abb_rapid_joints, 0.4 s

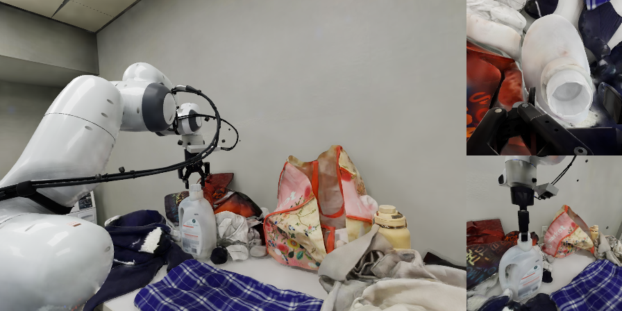R joints 18 31 13 -72 -7 102 -42, 630 324 293, 1 0 -100, -95 30 -1, 72. Camera -80 -424 445, 80 60 -3, 60 -80 -6
MoveAbsJ [18.3,30.6,12.9,-71.9,-7.1,101.8,-42.4], vmax, fine, tool0;
g_MoveTo 72.4;

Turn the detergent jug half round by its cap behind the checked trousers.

MoveAbsJ [18.4,30.9,12.9,-71.6,-7.2,101.7,-42.4], vmax, fine, tool0;
g_MoveTo 72.0;
